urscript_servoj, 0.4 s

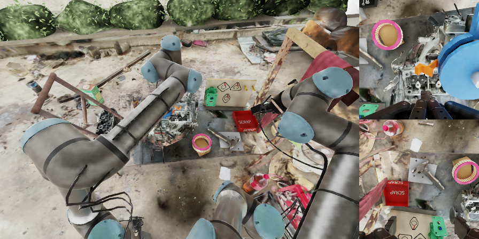R joints 45 -127 111 -96 -70 -42, 376 -361 418, 48 1 -88, -2 100 0, 88. L joints 50 -73 69 -94 -88 -32, 593 -4 351, 13 -6 -99, 14 99 -4, 0. Camera -43 26 924, 63 -4 -77, -8 -100 -2
servoj([0.7936, -2.2098, 1.9403, -1.6697, -1.2256, -0.7313]) # right
rq_move(0) # right
servoj([0.8788, -1.2685, 1.2031, -1.6435, -1.5397, -0.5541]) # left
rq_move(254) # left

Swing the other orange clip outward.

servoj([1.0741, -1.3283, 1.2917, -1.6742, -1.5673, -0.3609]) # left
rq_move(255) # left
